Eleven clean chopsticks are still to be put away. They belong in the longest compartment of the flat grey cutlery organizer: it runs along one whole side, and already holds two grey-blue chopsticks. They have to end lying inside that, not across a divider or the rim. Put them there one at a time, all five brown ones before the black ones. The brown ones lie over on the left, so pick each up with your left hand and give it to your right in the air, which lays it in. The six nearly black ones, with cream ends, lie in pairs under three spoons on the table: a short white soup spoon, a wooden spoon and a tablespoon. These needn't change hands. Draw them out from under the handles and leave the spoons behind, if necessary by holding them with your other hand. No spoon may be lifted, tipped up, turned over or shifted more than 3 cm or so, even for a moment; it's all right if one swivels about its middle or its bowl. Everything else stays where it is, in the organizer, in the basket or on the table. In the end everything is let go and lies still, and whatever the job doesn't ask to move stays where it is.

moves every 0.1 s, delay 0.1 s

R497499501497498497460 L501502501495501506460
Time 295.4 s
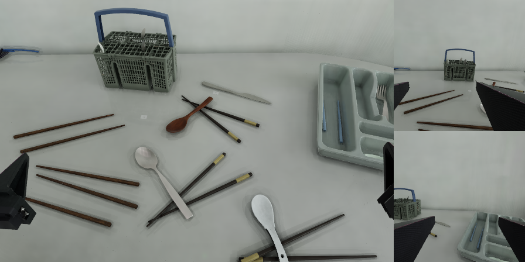C546 R575562305500499600600496500089 L428567305506502600600501494088

R493498502494496495460 L501504503490502511460
R487496505487492490460 L501507505483504519460
R483495507482489486477 L501509507478506525470
R480493511481486485489 L501511510476508525482
R478493513481484485500 L501512512476510524493
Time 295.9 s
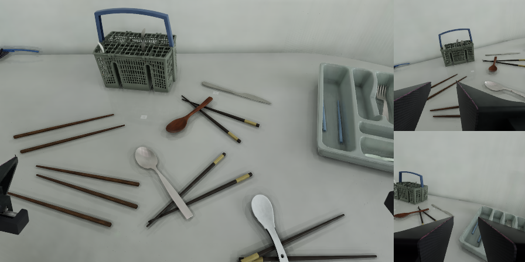C546 R569560307488520597597479516033 L429570307509531595593533481027

R478496515480484486500 L501514512477511522500
R478497517481483486500 L501515512478512520500
R477499519482482487500 L502515512480513518500
R477501520483481488500 L502516512480514517500
R476505521483480489500 L502517512481516516500
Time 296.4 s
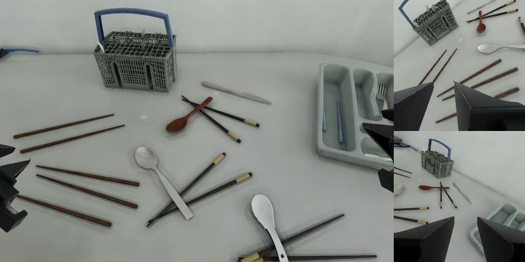C546 R559558314471552580580467551033 L430577312510564576568551448026

R476507522483480490500 L502518513481516515500
R475511524484479491500 L502520513481517514500
R473513525484478492500 L502522513480519513500
R471519525483477493500 L503526512480521513500
R470522526483475494500 L503528512479522512500
